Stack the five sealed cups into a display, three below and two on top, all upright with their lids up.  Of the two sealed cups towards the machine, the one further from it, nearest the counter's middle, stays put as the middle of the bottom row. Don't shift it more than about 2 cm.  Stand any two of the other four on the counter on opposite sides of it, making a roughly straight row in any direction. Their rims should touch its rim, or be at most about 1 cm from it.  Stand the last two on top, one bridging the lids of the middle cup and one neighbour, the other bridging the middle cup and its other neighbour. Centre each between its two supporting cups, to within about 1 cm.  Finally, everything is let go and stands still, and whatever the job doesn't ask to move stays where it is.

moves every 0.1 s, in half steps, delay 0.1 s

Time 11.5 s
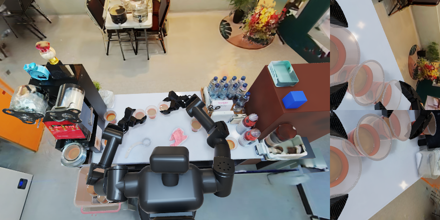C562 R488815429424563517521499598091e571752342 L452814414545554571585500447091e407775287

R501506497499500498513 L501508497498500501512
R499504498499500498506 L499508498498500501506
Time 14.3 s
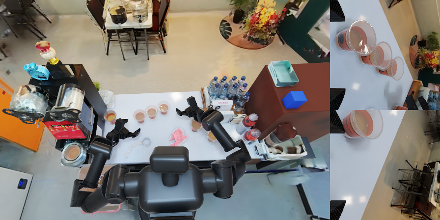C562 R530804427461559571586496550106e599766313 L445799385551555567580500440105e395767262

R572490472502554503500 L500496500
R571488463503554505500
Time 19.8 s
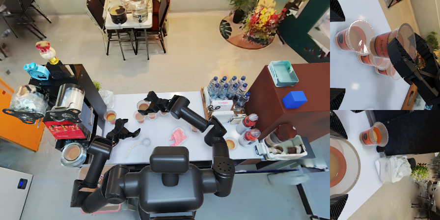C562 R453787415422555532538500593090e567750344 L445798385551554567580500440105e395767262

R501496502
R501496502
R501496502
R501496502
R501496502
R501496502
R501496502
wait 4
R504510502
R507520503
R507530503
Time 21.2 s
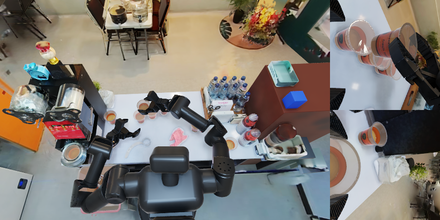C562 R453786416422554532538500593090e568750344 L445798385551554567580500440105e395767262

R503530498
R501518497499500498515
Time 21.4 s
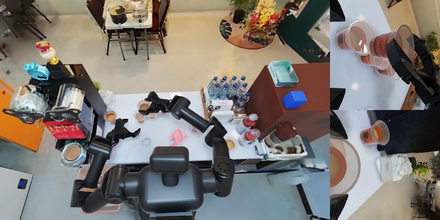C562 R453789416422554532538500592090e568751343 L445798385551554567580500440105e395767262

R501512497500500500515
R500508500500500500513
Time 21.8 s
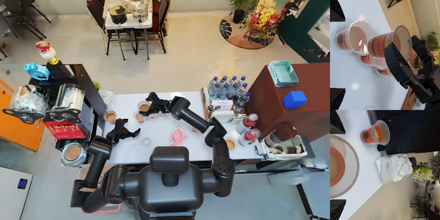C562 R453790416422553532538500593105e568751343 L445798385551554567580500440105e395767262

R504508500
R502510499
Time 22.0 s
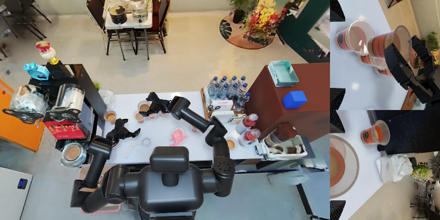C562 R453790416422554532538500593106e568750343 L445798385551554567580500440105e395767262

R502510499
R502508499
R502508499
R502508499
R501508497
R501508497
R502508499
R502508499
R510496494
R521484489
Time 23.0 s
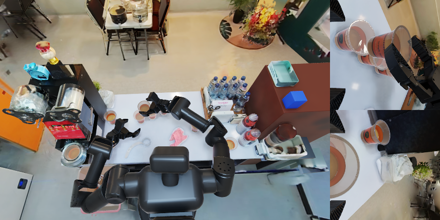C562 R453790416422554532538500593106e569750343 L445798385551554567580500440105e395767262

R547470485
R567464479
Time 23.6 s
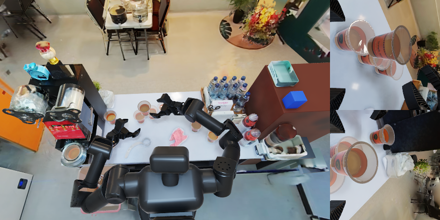C562 R476783409423554535541500591106e591750336 L445798385551554567580500440105e395767262

R627536461499510498500
R629544462497510499500
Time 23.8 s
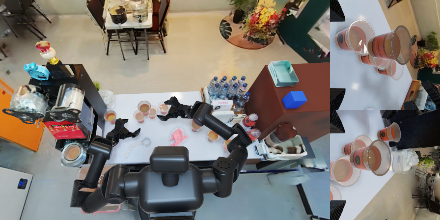C562 R489785405424554538544499590106e601750329 L445798385551554567580500440105e395767262

R628542463497510499500
R629546462498512497500
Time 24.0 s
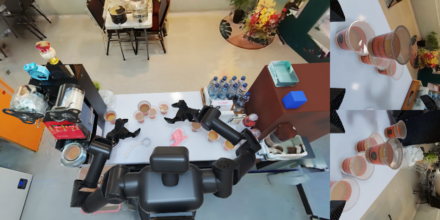C562 R502788402425553540547499588106e611748320 L445798385551554567580500440105e395767262

R628544463498512497500
R628546463496512498500
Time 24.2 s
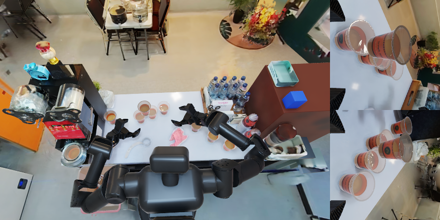C562 R515792399427553543551499586106e619744311 L445798385551554567580500440105e395767262

R629546465496510498500
R630548464496510498500
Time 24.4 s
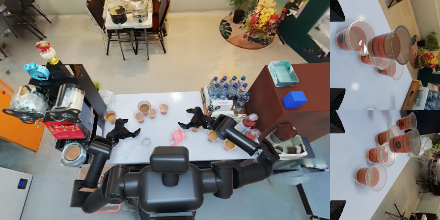C562 R527795396429553546554499584106e626738303 L445798385551554567580500440105e395767262

R627548466496510498500
R622548464496510498500
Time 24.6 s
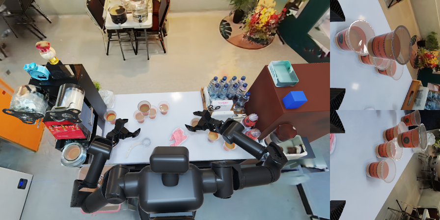C562 R540798393430553548557499582106e630731297 L445798385551554567580500440105e395767262

R600546468496508498500
R584544472495506496500
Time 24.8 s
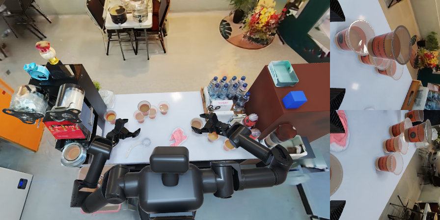C562 R551801391432553551559499581106e632725293 L445798385551554567580500440105e395767262

R555532478
R537524484
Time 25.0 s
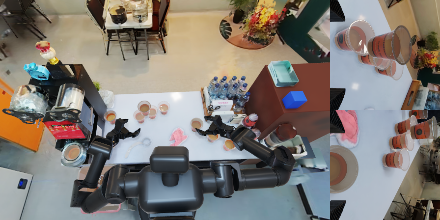C562 R557803389433553551560499580106e633722292 L445798385551554567580500440105e395767262

R517514489
R508512495
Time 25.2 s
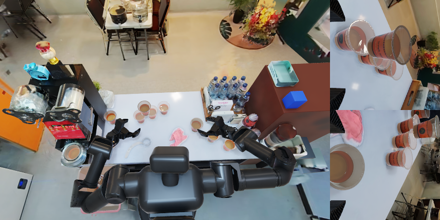C562 R560804388433554551560499580106e633721291 L445798385551554567580500440105e395767262

R504510495
R504508495
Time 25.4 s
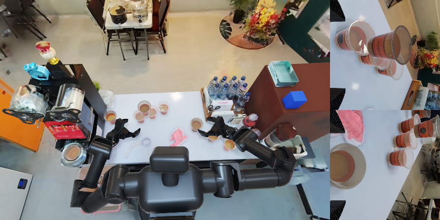C562 R560805387433554551560499580106e633720291 L445798385551554567580500440105e395767262

R502508496
R502508496
R502508496
R502508496
R502508496
R502506496
R501506497
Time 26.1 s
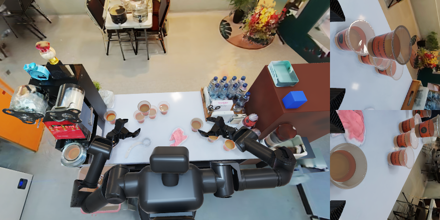C562 R561805387433554551561499580106e633720291 L445798385551554567580500440105e395767262

R501504497
hold
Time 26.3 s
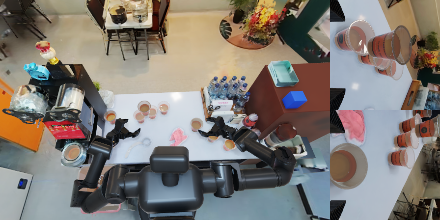C562 R561806387433554551561500580106e633721291 L445798385551554567580500440105e395767262

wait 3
R487510510
R477520519
R457528534
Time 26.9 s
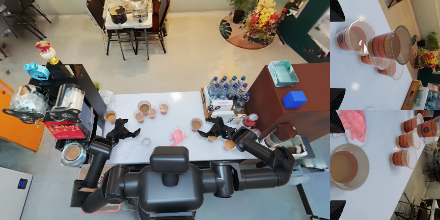C562 R559808388434555550560500580106e633723292 L445798385551554567580500440105e395767262

R449536543
R457526536
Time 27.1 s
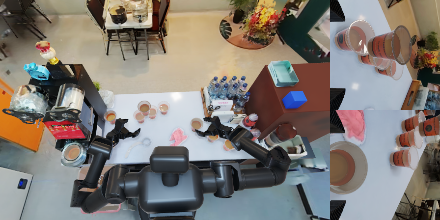C562 R557811390434555550560500580106e632728293 L445798385551554567580500440105e395767262

R473516529
R489508516503500501480
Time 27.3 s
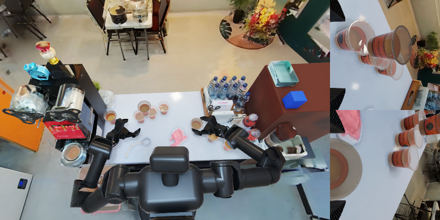C562 R551814394433555550560500580106e629735296 L445798385551554567580500440105e395767262

R495502508501500502480
R499500503500500500483
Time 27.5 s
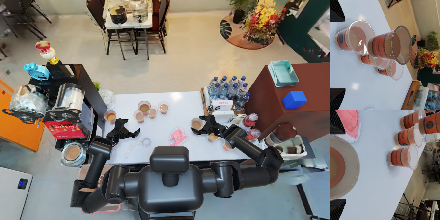C562 R550815395433554551560500580099e628737297 L445798385551554567580500440105e395767262

R498500501500500500492
R498500501500500500495
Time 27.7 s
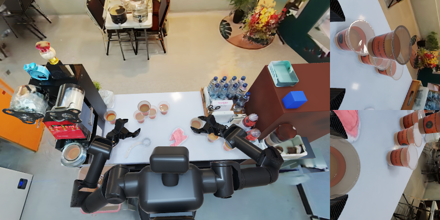C562 R550815395433554551560500580091e628737297 L445798385551554567580500440105e395767262

R500500500500500500495
R489486505500500500495
R476472510500500500505
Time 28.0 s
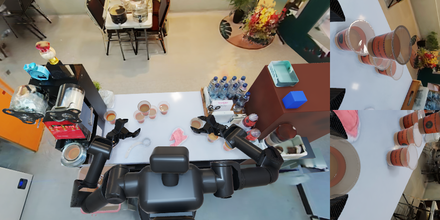C562 R550815395433554551560500580091e628737297 L445798385551554567580500440105e395767262

R439442524500498500500
R409414540503494501500
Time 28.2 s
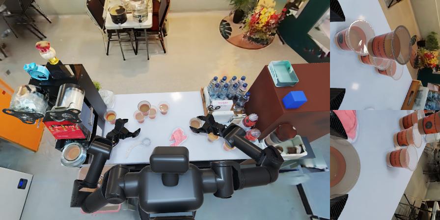C562 R547813396434556550561501580091e628737298 L445798385551554567580500440105e395767262

R384400549505484504500
R377404553505478504500
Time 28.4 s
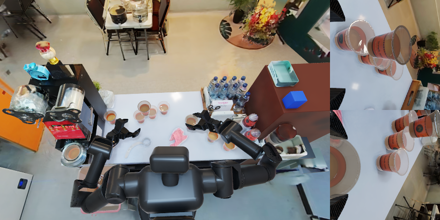C562 R537806399432556547558501582091e625739302 L445798385551554567580500440105e395767262

R372408556506474501500
R375412557506472501500
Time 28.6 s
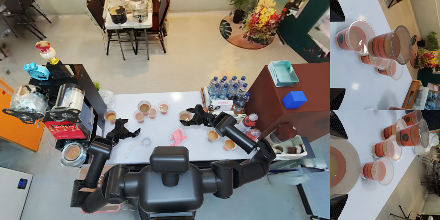C562 R525798403428556541551501586091e620743310 L445798385551554567580500440105e395767262

R373422558504472502500
R372430559504472502500
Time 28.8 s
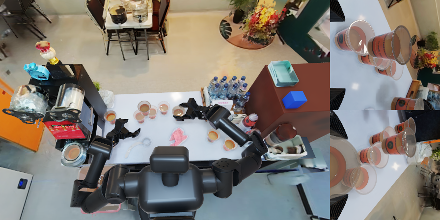C562 R512791408424555534541501591090e612745321 L445798385551554567580500440105e395767262

R369452558503474501500
R370472560503478501500
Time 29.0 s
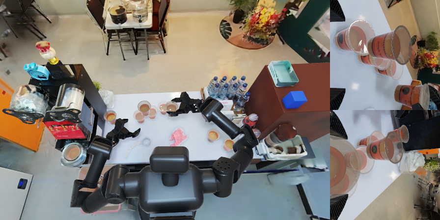C562 R499785414421555526532500595090e602745331 L445798385551554567580500440105e395767262

R392498550501484502500
R415510541501490502500
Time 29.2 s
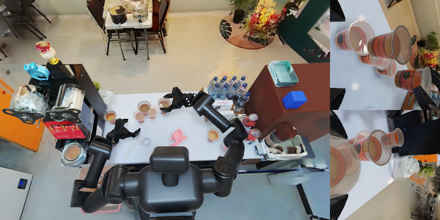C562 R486784419419554520524500597090e591745339 L445798385551554567580500440105e395767262

R448516530
R464508518
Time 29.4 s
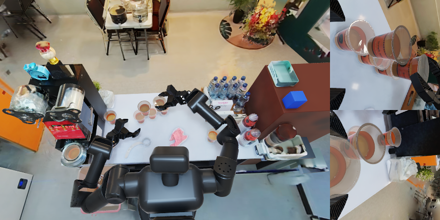C562 R479786422418554518521500598090e583744343 L445798385551554567580500440105e395767262

R486500511
R493494504
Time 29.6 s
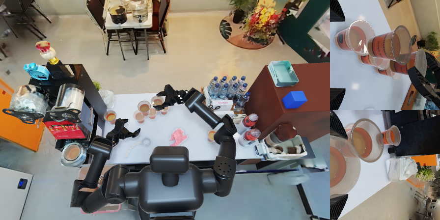C562 R476787424418554518521500598090e579744344 L445798385551554567580500440105e395767262

R498492504
R497494502
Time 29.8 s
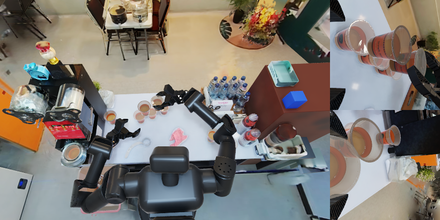C562 R476787424418554518521500598090e579744344 L445798385551554567580500440105e395767262

R498494501
R498494501
R498494501
R498494501
R498494501
R498494501
R499496503
hold
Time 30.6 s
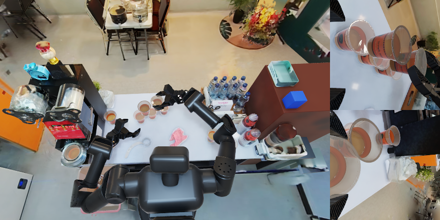C562 R476786424418554518521500598090e579744344 L445798385551554567580500440105e395767262

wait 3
R501510502
R504522502
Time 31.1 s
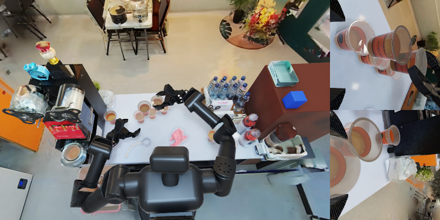C562 R476786424418554518521500598090e579744344 L445798385551554567580500440105e395767262

R504528500
R502526496
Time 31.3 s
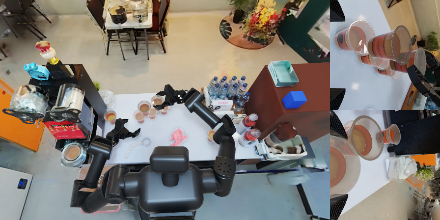C562 R476788425418554518521499598090e579745344 L445798385551554567580500440105e395767262

R498516497499500498515
R498510497499500498515
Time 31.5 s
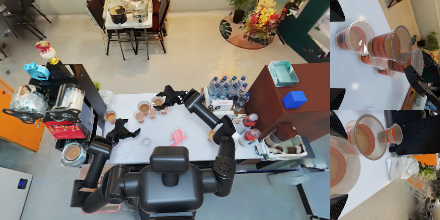C562 R477790425418554518521499598091e578746344 L445798385551554567580500440105e395767262

R501506497499500498513
R502506499499500498507
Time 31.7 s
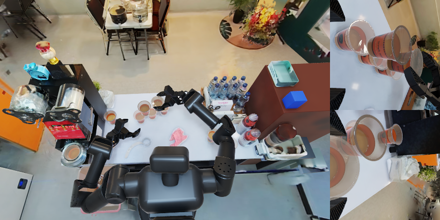C562 R476790425418554518521500598101e578746344 L445798385551554567580500440105e395767262

R502506499
R502506499
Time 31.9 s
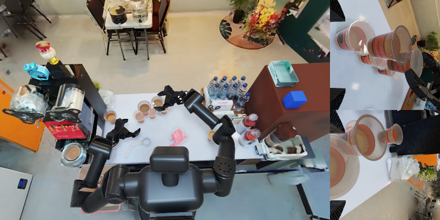C562 R476790425418554518521499598106e578745344 L445798385551554567580500440105e395767262

R502506499
R501506497
R501506497
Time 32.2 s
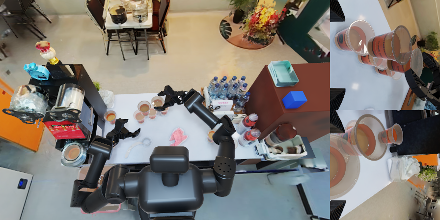C562 R476790425418554518521500598106e578745344 L445798385551554567580500440105e395767262

R501504497
hold
hold
R502504499
R502504499
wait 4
R512488497
R523474495
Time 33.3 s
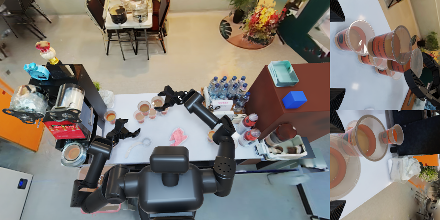C562 R477791424418555518521500598106e579745344 L445798385551554567580500440105e395767262

R548444494
R565420488
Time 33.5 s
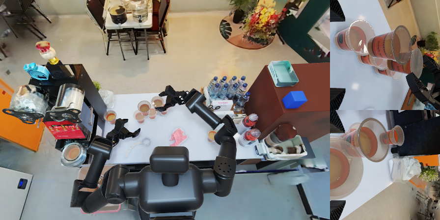C562 R480788423418555517521500598106e582744343 L445798385551554567580500440105e395767262

R568422488
R557434486
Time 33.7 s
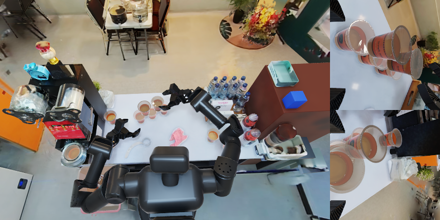C562 R487781422418555518521500598106e588742342 L445798385551554567580500440105e395767262

R538458486
R524472490
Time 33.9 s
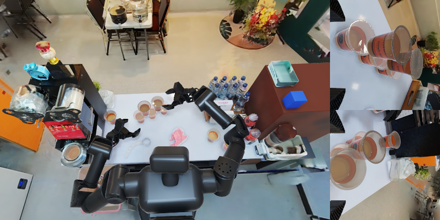C562 R492775420418555518521500598106e593740340 L445798385551554567580500440105e395767262

R510486494
R504494500
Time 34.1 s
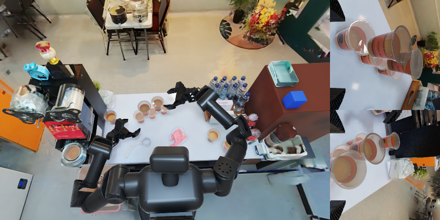C562 R494773419418555518521500598106e596739340 L445798385551554567580500440105e395767262

hold
hold
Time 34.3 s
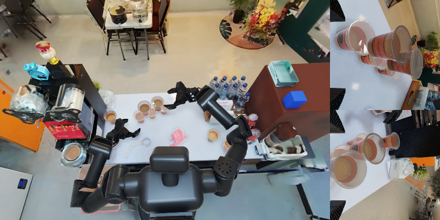C562 R494773419418555518521500598106e596739339 L445798385551554567580500440105e395767262

hold
hold
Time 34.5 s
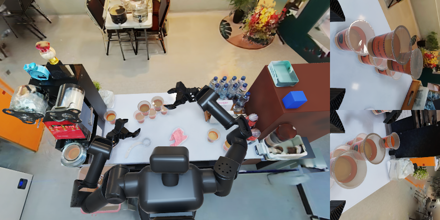C562 R494773419418555518521500598106e596739339 L445798385551554567580500440105e395767262

hold
hold
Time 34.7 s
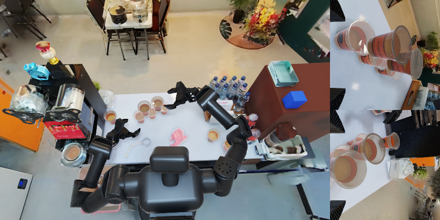C562 R494773419418555518521500598106e596739339 L445798385551554567580500440105e395767262

hold
hold
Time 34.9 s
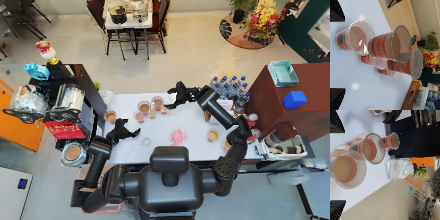C562 R494773419418555518521500598106e596739339 L445798385551554567580500440105e395767262

hold
hold
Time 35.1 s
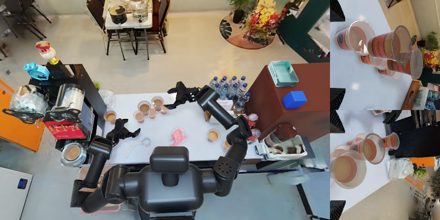C562 R494773419418555518521500598106e596739339 L445798385551554567580500440105e395767262

hold
hold
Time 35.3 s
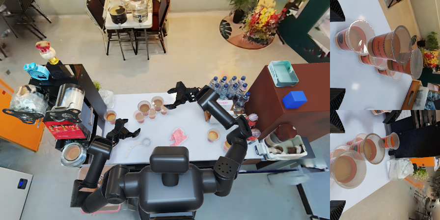C562 R494773419418555518521500598106e596739339 L445798385551554567580500440105e395767262

done
